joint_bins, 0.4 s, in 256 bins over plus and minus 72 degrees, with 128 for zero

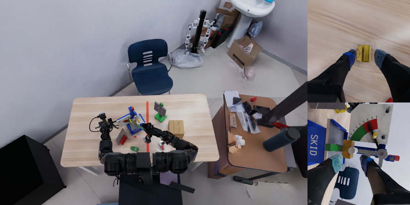R joints 28 31 -67 78 -53 -12 12, 318 44 173, 50 84 -21, 10 19 98, 30. L joints -26 -26 9 46 -31 7 31, 404 329 71, 61 21 -77, 33 -95 0, 33. Camera -178 -35 1368, 50 -1 -87, -3 -100 0

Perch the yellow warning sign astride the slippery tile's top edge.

128 128 128 128 128 128 128 81 127 129 129 123 129 127 125 0
